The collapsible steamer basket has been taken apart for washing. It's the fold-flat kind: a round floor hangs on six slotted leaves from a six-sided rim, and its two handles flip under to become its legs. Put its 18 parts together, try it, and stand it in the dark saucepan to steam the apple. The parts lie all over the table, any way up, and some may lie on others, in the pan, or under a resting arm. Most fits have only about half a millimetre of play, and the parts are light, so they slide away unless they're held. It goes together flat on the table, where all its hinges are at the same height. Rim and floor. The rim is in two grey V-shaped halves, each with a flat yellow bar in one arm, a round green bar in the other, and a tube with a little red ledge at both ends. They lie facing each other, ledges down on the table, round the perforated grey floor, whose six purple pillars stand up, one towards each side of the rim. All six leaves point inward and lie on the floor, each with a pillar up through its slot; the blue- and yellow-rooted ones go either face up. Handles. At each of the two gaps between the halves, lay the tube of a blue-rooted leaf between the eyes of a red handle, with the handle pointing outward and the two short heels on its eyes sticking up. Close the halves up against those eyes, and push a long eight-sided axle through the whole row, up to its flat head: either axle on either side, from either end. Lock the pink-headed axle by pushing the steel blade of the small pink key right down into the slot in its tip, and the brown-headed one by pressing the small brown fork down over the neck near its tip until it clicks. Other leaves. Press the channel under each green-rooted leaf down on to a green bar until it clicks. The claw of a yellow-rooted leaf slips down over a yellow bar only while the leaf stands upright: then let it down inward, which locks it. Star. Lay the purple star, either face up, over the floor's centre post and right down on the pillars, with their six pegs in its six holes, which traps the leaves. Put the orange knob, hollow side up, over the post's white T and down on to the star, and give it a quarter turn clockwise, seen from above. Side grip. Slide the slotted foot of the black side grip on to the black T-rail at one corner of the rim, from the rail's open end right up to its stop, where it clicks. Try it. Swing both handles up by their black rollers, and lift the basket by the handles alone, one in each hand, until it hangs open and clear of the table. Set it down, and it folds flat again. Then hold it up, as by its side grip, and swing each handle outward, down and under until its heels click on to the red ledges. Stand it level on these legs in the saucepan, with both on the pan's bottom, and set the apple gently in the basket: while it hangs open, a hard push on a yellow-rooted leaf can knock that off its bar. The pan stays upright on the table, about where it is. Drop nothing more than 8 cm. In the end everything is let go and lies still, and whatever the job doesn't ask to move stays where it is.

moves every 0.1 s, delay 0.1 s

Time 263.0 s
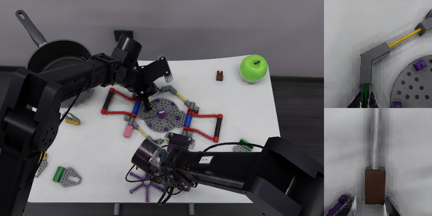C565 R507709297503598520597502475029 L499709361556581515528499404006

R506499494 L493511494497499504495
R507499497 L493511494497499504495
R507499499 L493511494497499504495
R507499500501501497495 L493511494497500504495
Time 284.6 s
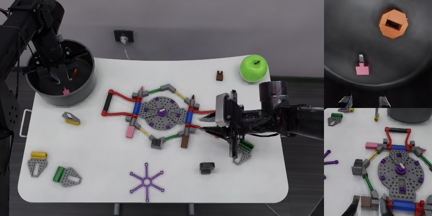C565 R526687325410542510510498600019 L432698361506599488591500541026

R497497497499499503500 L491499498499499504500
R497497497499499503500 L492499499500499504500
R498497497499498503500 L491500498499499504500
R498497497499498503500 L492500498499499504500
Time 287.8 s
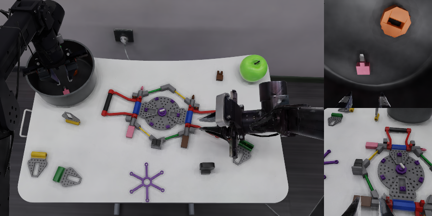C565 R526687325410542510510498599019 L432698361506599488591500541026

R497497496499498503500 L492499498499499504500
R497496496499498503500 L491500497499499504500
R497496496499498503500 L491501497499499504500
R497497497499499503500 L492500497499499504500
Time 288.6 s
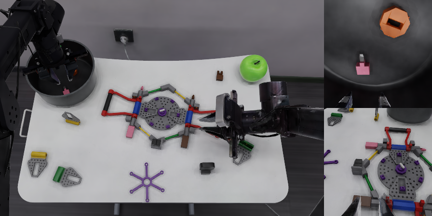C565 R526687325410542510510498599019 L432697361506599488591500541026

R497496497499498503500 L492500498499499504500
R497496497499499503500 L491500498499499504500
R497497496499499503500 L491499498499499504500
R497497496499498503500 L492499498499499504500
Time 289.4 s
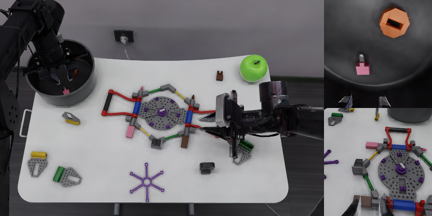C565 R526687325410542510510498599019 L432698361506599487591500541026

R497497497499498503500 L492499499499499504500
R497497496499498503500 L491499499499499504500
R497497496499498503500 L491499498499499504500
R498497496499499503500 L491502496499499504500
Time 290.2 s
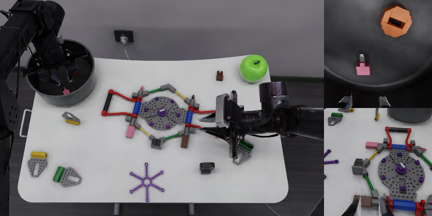C565 R526687325410542510510498599019 L432698361506599488591500541026

R497496497499498503500 L491499498499499504500
R497497496499499503500 L491499498499499504500
R497497496499499503500 L492499498499499504500
R498497497499498503500 L492499498499499504500
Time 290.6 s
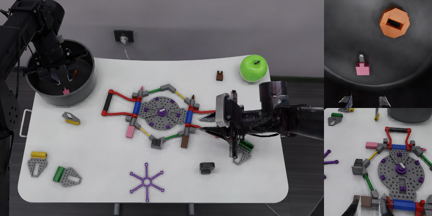C565 R526687324410542510510498599019 L432697361506599488591500541026

R498496497499498503500 L491499498499499504500
R497496497499499503500 L491500497499499504500
R497497496499499503500 L492500497499499504500
R497497496499499503500 L491500497499499504500
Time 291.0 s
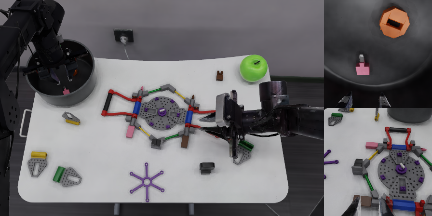C565 R526687325410542510510498599019 L432698361506599488591500541026

R497497497499498503500 L492499498499499504500
R497496497500498503500 L492499499499499504500
R497496497499498503500 L492498498499499504500
R497497496499499503500 L491500497499499504500
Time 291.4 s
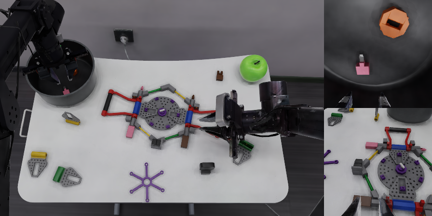C565 R526687325410542510510498599019 L432697362506599488591499541026

R497497496499499503500 L491501497499499504500
R497497497499498503500 L491500497499499504500
R497496497499498503500 L492499499499499504500
R497496496499498503500 L492499498499499504500
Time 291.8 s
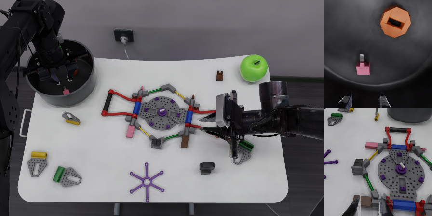C565 R526687325410542510510498599019 L432697361506599488591500541026

R498497496499498503500 L491499498499499504500
R497497496499499503500 L491501497499499504500
R497497496499499503500 L492501497499499504500
R497497497499499503500 L492500498499499504500
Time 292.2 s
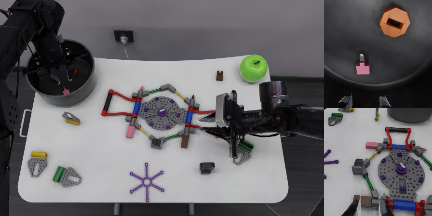C565 R526687324410542510510498599019 L432698361506599487591500541026

R497496497499498503500 L492499499499499504500
R497496497499498503500 L492499498499499504500
R497496497499498503500 L491501497499499504500
R498497496499499503500 L491502497499499504500
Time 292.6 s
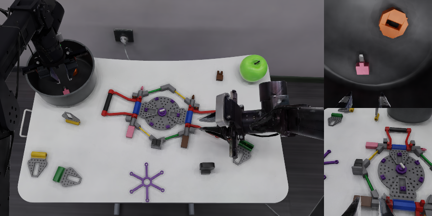C565 R526687325410542510510498599019 L432697361506599488591500541026

R498497496499499503500 L492500498499499504500
R497497497500498503500 L492499499499499504500
R497496497500498503500 L491499498499499504500
R497496497500499503500 L491500497499499504500
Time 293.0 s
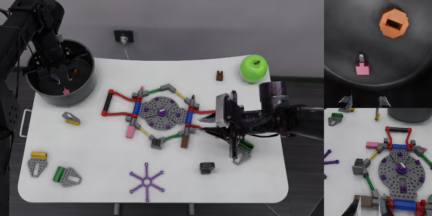C565 R526687324410542510510498599019 L432697362506599488591499541026

R497496497499499503500 L492501497499499504500
R497496497499498503500 L492500498499499504500
R498496497499498503500 L492499498499499504500
R497496497499498503500 L491499498499499504500
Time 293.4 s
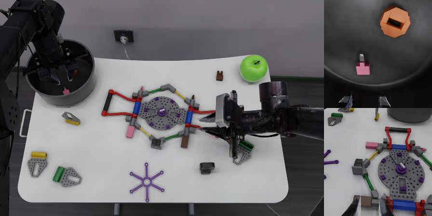C565 R526687325410542510510498599019 L432697361506599488591500541026

R497497496499499503500 L491500498499499504500
R497497497499499503500 L492500498499499504500
R497497497499498503500 L491507496499498505500
R498496497499498503500 L490512495498498506500
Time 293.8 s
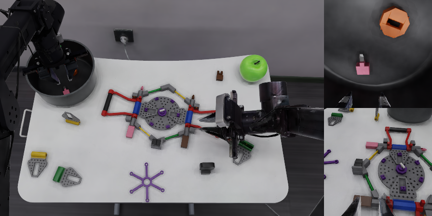C565 R526687325410542510510498599019 L432698361506599487591500541026

R497497496499499503500 L490512496499498506500
R497497496499499503500 L490510498499498506500
R497497497499499503500 L491509498499498505500
R497496497499498503500 L491509498499499505500
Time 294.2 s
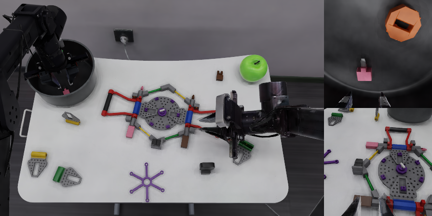C565 R526687324410542510510498599019 L431701360504599487591502542026

R497496497499498503500 L492511497499499504500
R497496497499498503500 L492511497499499504500
R497497496499499503500 L492509497499499504500
R498497496499499503500 L492505498499499504500
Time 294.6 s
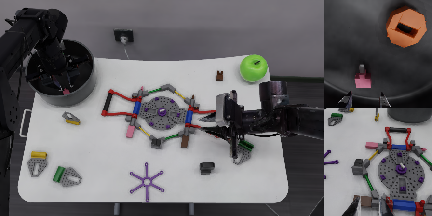C565 R526687325410542510510498599019 L431704360504599487591502542026

R497497497500498503500 L492503498499499504500
R497496497499498503500 L492502497499499504500
R497496497499498503500 L492502497499499504500
R497497496499499503500 L491502497498499504500
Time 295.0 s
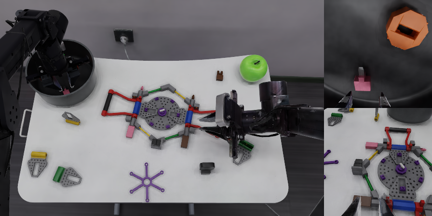C565 R526687325410542510510498599019 L431705360504599487591502542026

R498497496499499503500 L492501498499499504500
R498497497499498503500 L492501498499499504500
R497496497499498503500 L491502497498499504500
R497496497499499503500 L491501497499499504500
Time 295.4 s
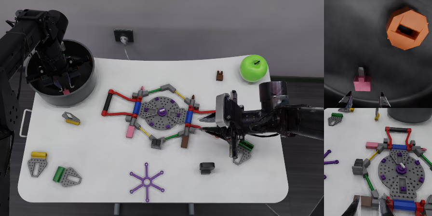C565 R526687325410542510510498600019 L431705360504599488591502542026

R497497496499499503500 L492501497499499504500
R498497496499499503500 L492501497499499504500
R497497497499498503500 L492500499499499504500
R497496497499498503500 L492500499499499504500
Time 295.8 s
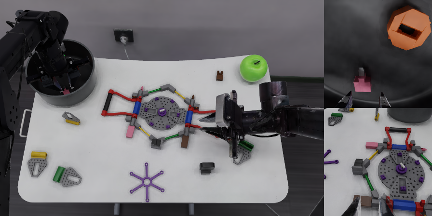C565 R526687325410542510510498599019 L431705360504599487591502542026

R497496497499498503500 L491500498499499504500
R498497496499499503500 L491501497498499504500
R497497496499499503500 L492501496498499504500
R497497496499499503500 L491502496498499504500
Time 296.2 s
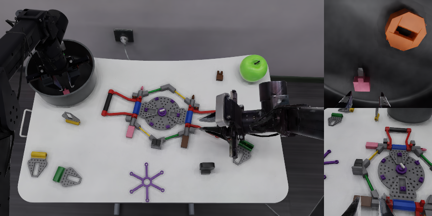C565 R526687324410542510510498599019 L431705361504599488591502542026

R497496497500498503500 L491502496498499504500
R498496497500498503500 L491502496498499504500
R497496497499498503500 L491502496498499504500
R497496497499499503500 L491502497499499504500
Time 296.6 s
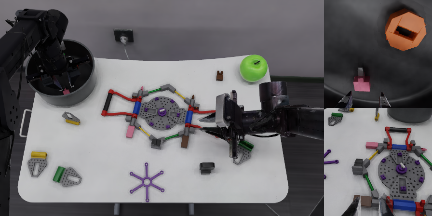C565 R526687325410542510510498600019 L431705361504599488591502542026

R497497497499499503500 L492502497499499504500
R497497497499498503500 L494501498499499504500
R497496496499498503500 L494500499499499503500
R497497496499498503500 L494500499499500503500
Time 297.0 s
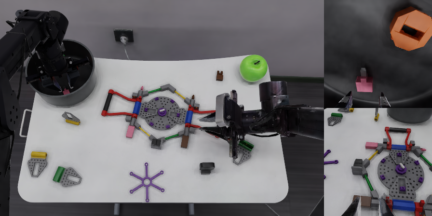C565 R526687325410542510510498599019 L431705360503599487590503543026

R497497496499499503500 L494501498
R498497496499499503500 L494501498
R497497496499498503500 L494501498
R497496497499498503500 L494501498
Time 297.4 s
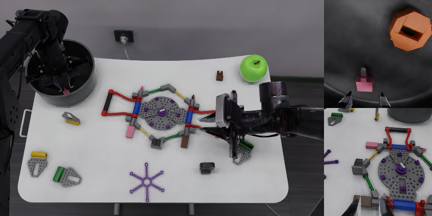C565 R526687325410542510510498599019 L431705360503599487590503543026

R497496497499499503500 L494501498
R497497496499499503500 L494501498
R497497496499498503500 L494501498
R497496497499498503500 L494501498
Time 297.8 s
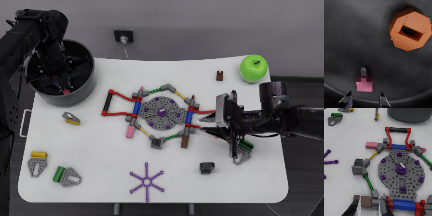C565 R526687324410542510510498599019 L431705360503599487590503543026

R498496497499498503500 L494501498
R498497496499499503500 L495501498
R497497496499499503500 L497501499
R497497497499499503500
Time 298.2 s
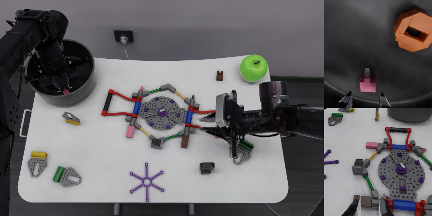C565 R526687324410542510510498599019 L430705360501599487590505542026

R497496497500498503500
R498496497499498503500
R497496497499498503500
R497497497499499503500
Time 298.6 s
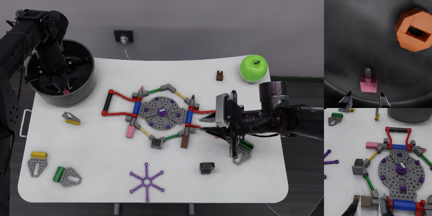C565 R526687325410542510510498600019 L430705359500599486590506542026

R497497496499499503500
R497497497499499503500
R498497497499498503500
R498496497499498503500
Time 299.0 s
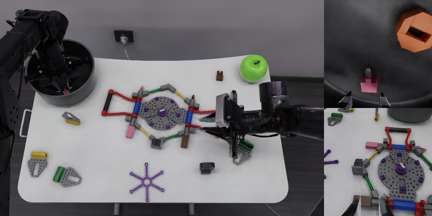C565 R526687325410542510510498599019 L430705360500599486590506542026

R497497496499499503500
R497497496499499503500
R497497497499499503500
R497496497499498503500
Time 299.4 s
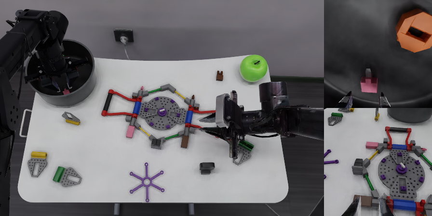C565 R526687324410542510510498599019 L430705360500599486590506542026

R497496497499498503500
R497496497499498503500
R497497496499499503500
R497497496499499503500
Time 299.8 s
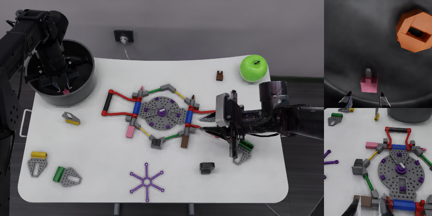C565 R526687325410542510510498599019 L430705360500599486590506542026

R497497497500498503500
R497496497499498503500
R497496497499498503500
R498497496499499503500
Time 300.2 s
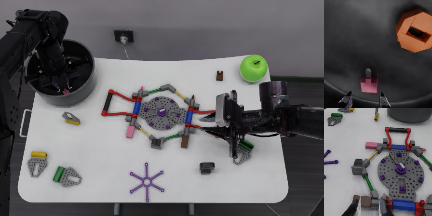C565 R526687325410542510510498599019 L430705360500599486590506542026

R497497496499499503500
R497497497499498503500 L499503499
R497496497499498503500 L498505499
R497496497499498503500 L498507499
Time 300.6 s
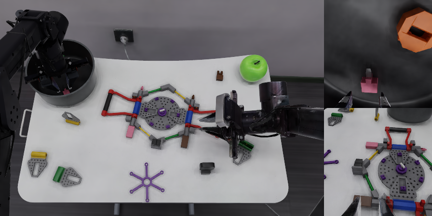C565 R526687325410542510510498599019 L429706359500599485590506542026

R498497496499499503500 L499508500
R497497496499499503500 L500505500
R497497497499498503500 L500505500
R497496497500498503500 L500506500
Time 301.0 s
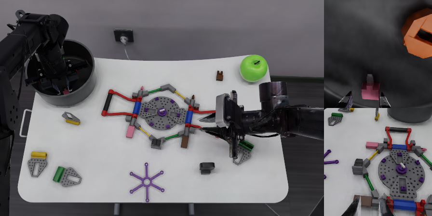C565 R526687325410542510510498599019 L429708359500599486590506543026

R498496497499498503500 L500505500
R498497496499499503500 L500503500
R497497496499499503500
R497497497499499503500
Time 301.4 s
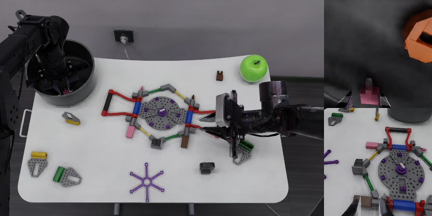C565 R526687324410542510510498600019 L429709359500599486590506543026

R497496497499499503500
R497496497499498503500
R497497497499498503500
R497497496499498503500
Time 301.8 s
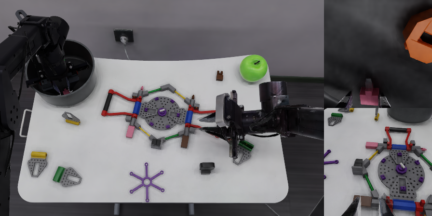C565 R526687325410542510510498599019 L429709359500599486590506543026

R498497496499499503500
R497497496499499503500
R497497496499498503500
R497496497499498503500
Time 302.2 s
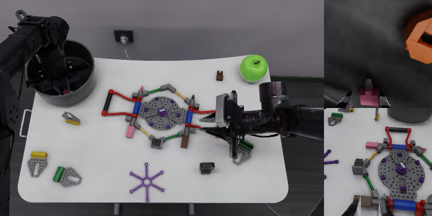C565 R526687324410542510510498599019 L429709359500599486590506543026

R497496497499498503500
R497497497499499503500
R498497496499499503500
R497497496500498503500
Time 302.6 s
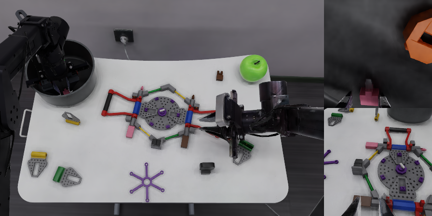C565 R526687325410542510510498599019 L429710359500599486590506543026

R497497497499498503500
R497497497499499503500
R497497496499499503500
R498497496499498503500
R497496497499498503500
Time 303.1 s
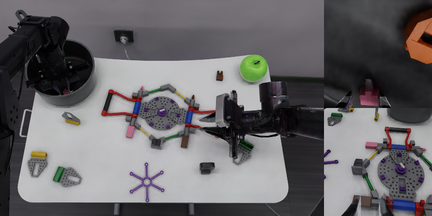C565 R526687325410542510510498599019 L429710359500599486590506543026

R497496497499498503500
R497497496499499503500
R497497496499499503500
R497497497499498503500
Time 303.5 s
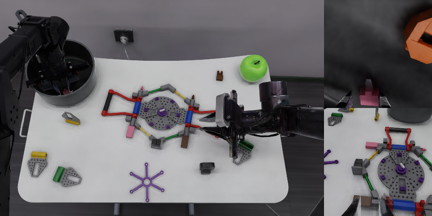C565 R526687324410542510510498599019 L429710359500599486590506543026

R497496497499498503500
R497496497499498503500
R498497496499499503500
R498497496499499503500
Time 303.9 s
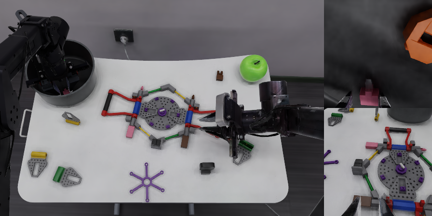C565 R526687325410542510510498599019 L429710359500599486590506543026

R497497496499499503500
R497496497500498503500
R497496497499498503500
R497496497499498503500 L500500500500500501474
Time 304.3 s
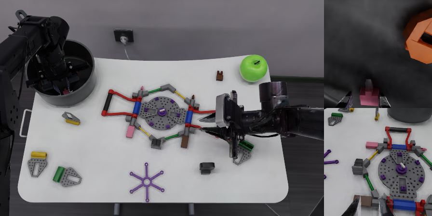C565 R526687325410542510510498599019 L429710359500599486590506543026

R497497497499499503500 L500500500500500501474
R498497496499499503500 L500500500500500501483
R497497496500498503500 L500500500500500500483
R497497496499498503500 L499499500500500500483
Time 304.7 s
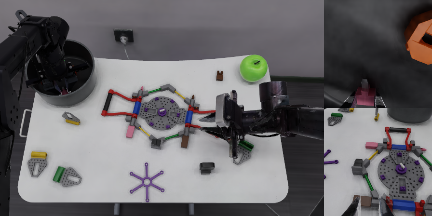C565 R526687325410542510510498599019 L429710359500599486590506542018

R497496497499499503500
R497496497499499503500
R497497497499498503500
R497497496499498503500
R498497496499498503500
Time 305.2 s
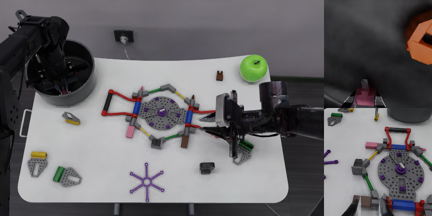C565 R526687325410542510510498599019 L429710359500599486590506542017

R498497496499499503500
R497497496499499503500
R497497497499499503500
R497496497499498503500
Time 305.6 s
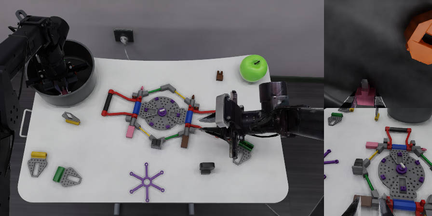C565 R526687325410542510510498599019 L429710359500599486590506542017

R497496497499498503500
R497496496499498503500
R498497496499499503500
R497497496499499503500
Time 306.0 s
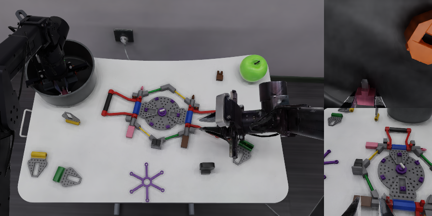C565 R526687325410542510510498599019 L429710359500599486590506542017

R497496497499498503500
R497496497499498503500
R497496497499498503500
R497497496499499503500
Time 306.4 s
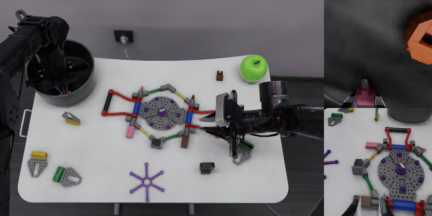C565 R526687325410542510510498599019 L429710359500599486590506542017

R498497496499499503500
R498497497500498503500
R497496497500498503500
R497496497499499503500
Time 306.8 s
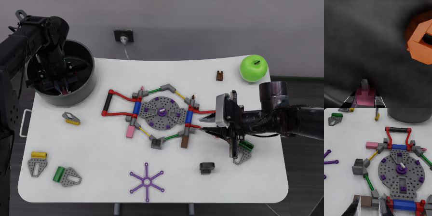C565 R526687325410542510510498600019 L429710359500599486590506542017

R497497497499499503500
R498497497499499503500
R497496496499498503500
R497497496499498503500
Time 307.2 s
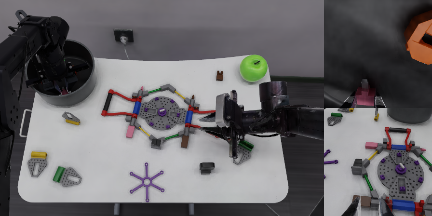C565 R526687325410542510510498599019 L429709359500599486590506542017

R498497496499498503500
R497496497499499503500
R497496497499499503500
R497496497499499503500 L501484504504500499490
